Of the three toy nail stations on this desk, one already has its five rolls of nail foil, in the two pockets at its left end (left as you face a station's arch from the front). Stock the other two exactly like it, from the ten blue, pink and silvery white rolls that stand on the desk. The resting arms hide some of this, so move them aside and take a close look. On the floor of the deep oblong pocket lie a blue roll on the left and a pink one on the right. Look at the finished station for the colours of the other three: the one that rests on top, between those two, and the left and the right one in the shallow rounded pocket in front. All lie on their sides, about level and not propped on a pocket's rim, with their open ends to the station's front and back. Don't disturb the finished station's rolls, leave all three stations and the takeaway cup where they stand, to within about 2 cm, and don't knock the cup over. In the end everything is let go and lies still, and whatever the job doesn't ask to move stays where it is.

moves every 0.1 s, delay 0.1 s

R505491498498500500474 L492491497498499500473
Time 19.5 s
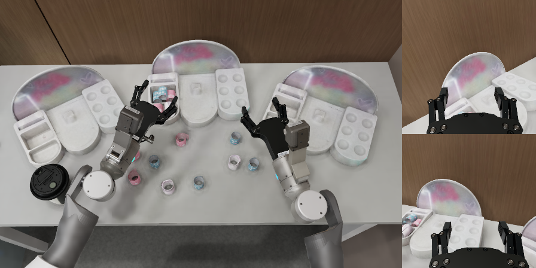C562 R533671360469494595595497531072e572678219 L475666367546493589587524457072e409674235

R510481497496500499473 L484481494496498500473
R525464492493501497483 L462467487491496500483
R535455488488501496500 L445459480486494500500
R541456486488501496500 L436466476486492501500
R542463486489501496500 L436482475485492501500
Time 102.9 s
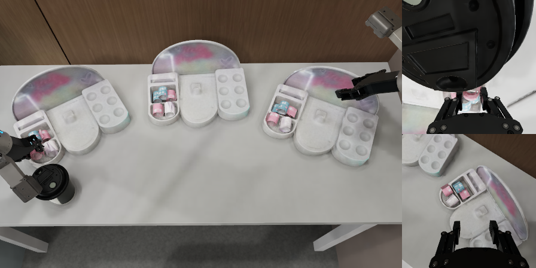C562 R578653357466582547582501558045e615607249 L390697340501595531416518449028e370608246

hold
hold
hold
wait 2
L500491500
L500481500
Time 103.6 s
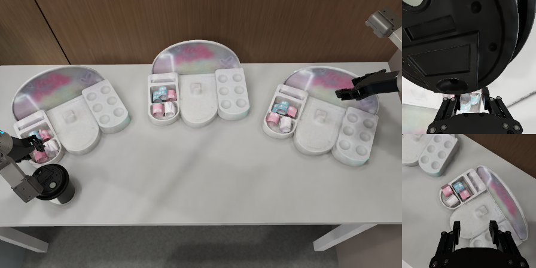C562 R578653357466582547582501558045e615607249 L390697339501595530416517449032e370608246

L500465502
L500455503
L498462509502501500514
L496475513502501500514
L496488510500500500509
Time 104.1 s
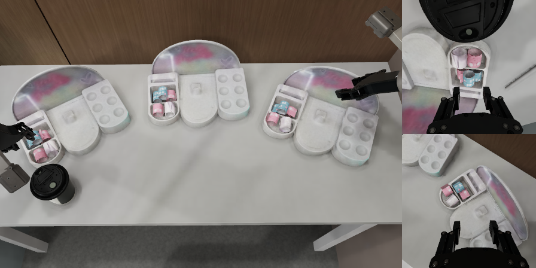C562 R578653357466582547582501558045e615607249 L390681340501595531416517449040e369605244

L498495508
L499498504
L500499502
hold
hold
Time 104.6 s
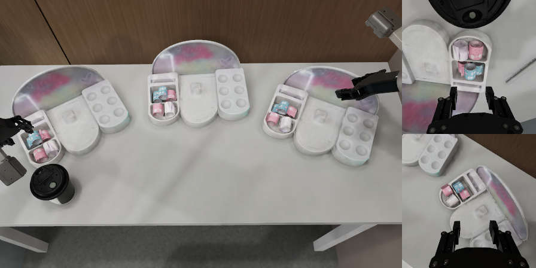C562 R578653357466582547582501558045e615607249 L389679343501595530416517449045e370604246

hold
hold
hold
hold
hold
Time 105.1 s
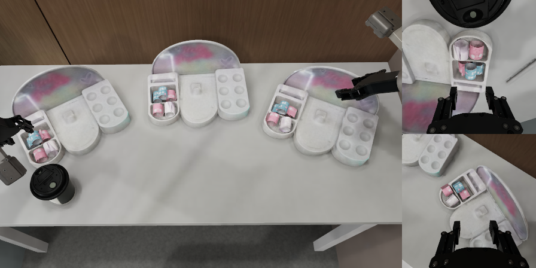C562 R578653357466582547582501558045e615607249 L389679343501595530416517449045e370604246

hold
hold
hold
hold
hold
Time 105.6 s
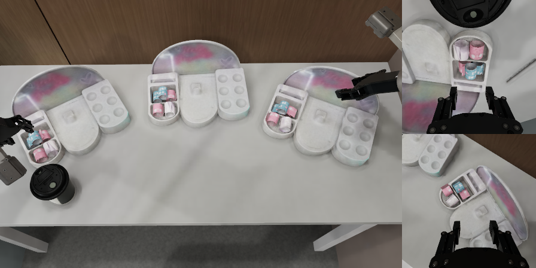C562 R578653357466582547582501558045e615607249 L389679343501595530416517449045e370604246

done
